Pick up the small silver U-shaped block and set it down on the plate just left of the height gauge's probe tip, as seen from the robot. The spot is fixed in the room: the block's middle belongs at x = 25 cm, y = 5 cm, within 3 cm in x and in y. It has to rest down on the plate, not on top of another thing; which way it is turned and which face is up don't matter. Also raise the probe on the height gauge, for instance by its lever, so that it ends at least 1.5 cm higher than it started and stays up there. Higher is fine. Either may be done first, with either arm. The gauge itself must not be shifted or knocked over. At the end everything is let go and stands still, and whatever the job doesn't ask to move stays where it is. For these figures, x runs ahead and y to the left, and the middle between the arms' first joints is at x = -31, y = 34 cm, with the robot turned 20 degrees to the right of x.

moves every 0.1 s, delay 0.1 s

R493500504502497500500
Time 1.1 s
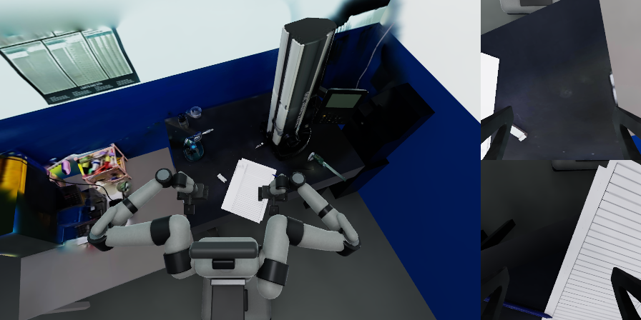C562 R542794351501600497400501504089e599735292 L451782350502600498400502502089e388717295

R484501507503494501500 L502500498
R468501516506488501492 L502500498
R460501524509485501493e479519529
R449499531511482503490e473517536
R446495534513480504494
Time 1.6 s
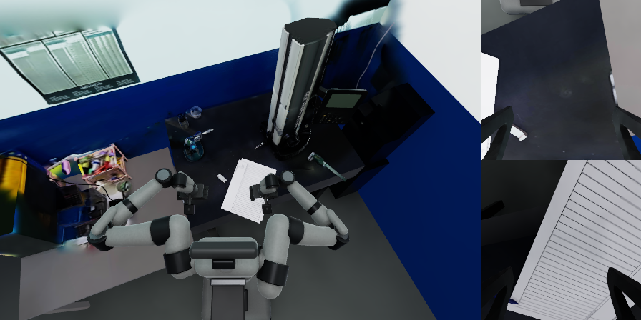C562 R529795357501600506401502486080e592743299 L451782350502600498400502502089e388717295

R442496536513480505490
R441500531511479505494e461516536
R442501531511479506490e459512534
R441498531511478507494
R444500528509480507491
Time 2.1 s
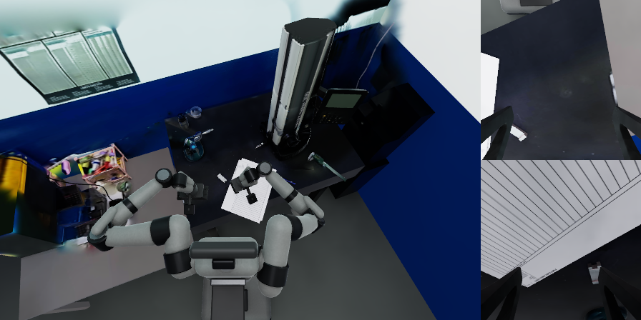C562 R502795373489596526412502452065e574752316 L451782350502600498400502502089e388717295

R445503525507481508495
R454510520505485507494
R461516514502488506500
R475519509501492504500
R483521507500495503500e506480510
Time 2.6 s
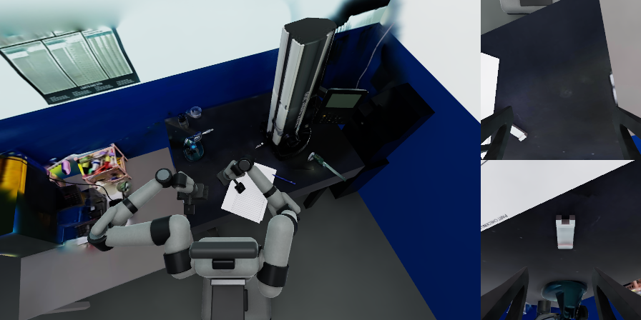C562 R482798385472590532427502431055e555760323 L451782350502600498400502502089e388717295

R492517504e512475512
R503510505
R503505504
R500504500e502495502
R500504499e502496502
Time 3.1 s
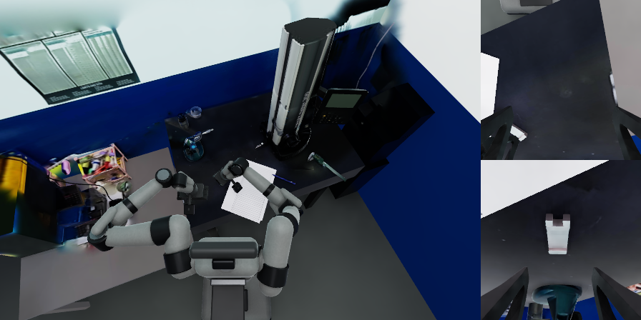C562 R478802387469590532429501429055e556754326 L451782350502600498400502502089e388717295

R501503498
R501504498
R501504498
R501504498
R499502498
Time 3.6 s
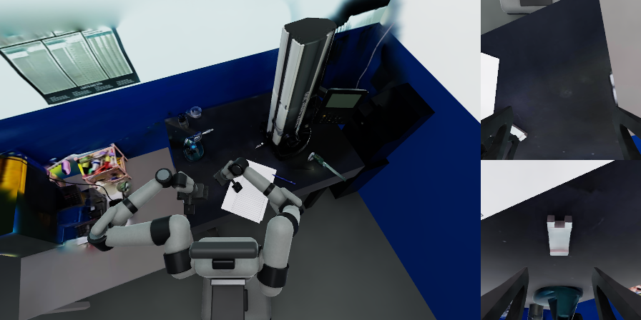C562 R478803388470590532429502429055e557753326 L451782350502600498400502502089e388717295

R499501498
hold
hold
hold
R501506500
R502511500500501500500
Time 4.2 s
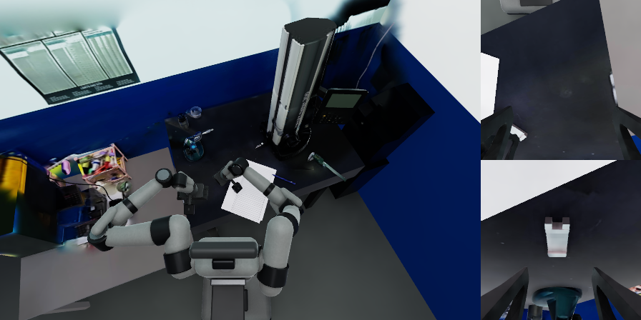C562 R478803387469590531430500429055e557753326 L451782350502600498400502502089e388717295

R505514502
R506514502501502499500e508487503
R503515502e506484505
R503511506
R501504512502501499494
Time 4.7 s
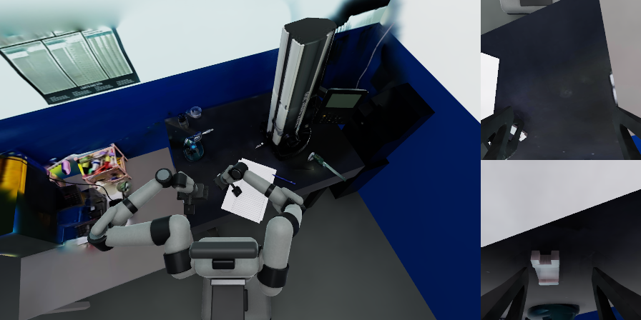C562 R478811385470590530429499430055e558750327 L451782350502600498400502502089e388717295

R497503507502500500494
R496502504501500500493e499489506
R499503503e500487506
R501500503
R501499502
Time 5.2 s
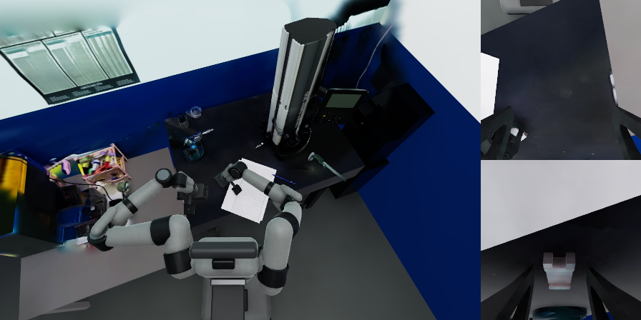C562 R478813388470590532428501430045e557747329 L451782350502600498400502502089e388717295

hold
hold
R501500501501500500460
R501500501501500500460
R500500501501500500469
R500499500500500500480
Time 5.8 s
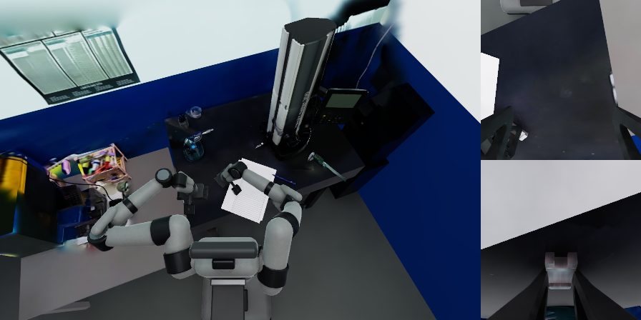C562 R477813388470590532428500430020e557747329 L451782350502600498400502502089e388717295

R500499500500500500480
R500499500500500500480
R502489504500502500490
R504480506500504500490
R513468518501510500490
R517460526502513501490
R526471537501518500490
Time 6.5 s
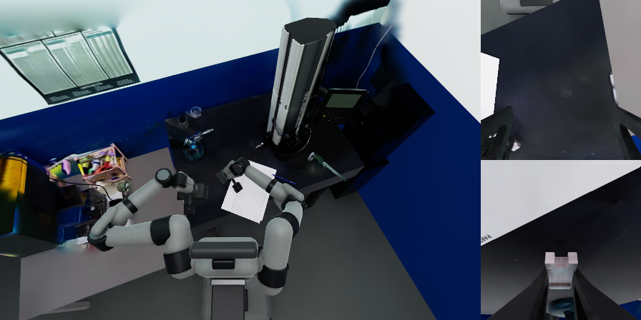C562 R482806393474590534421500439020e559746329 L451782350502600498400502502089e388717295

R532486541501521500490
R536498544500524500490
R536501545499525500490
R534500545499525501490
R531498545500524501490
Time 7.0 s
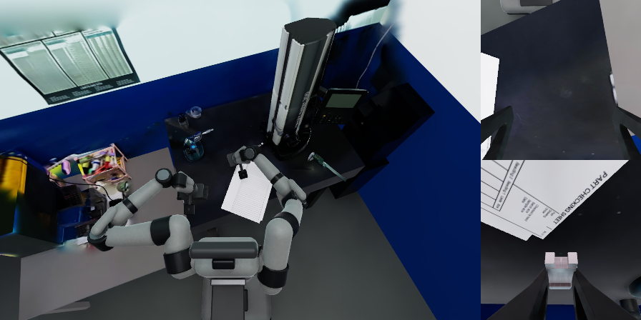C562 R500801414490590542404501473020e558743331 L451782350502600498400502502089e388717295

R528501542501522501490
R526507539501520500490
R518517527500514500490
R509521518500509501490
R501519511500505501490
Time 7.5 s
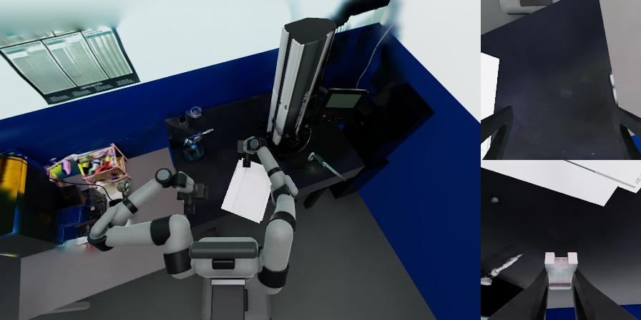C562 R514806432504590543400502507020e548740336 L451782350502600498400502502089e388717295

R500514508500503501490
R498506506
R497502504
R498501503
R499501502
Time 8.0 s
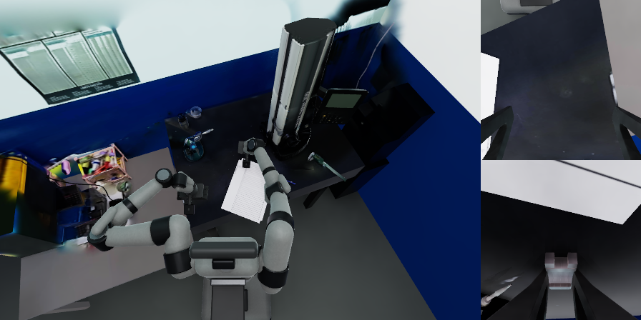C562 R515813434505590543401501510020e542738339 L451782350502600498400502502089e388717295

hold
hold
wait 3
R500500500500500500530
R500500500500500500530
R500499500500500500526
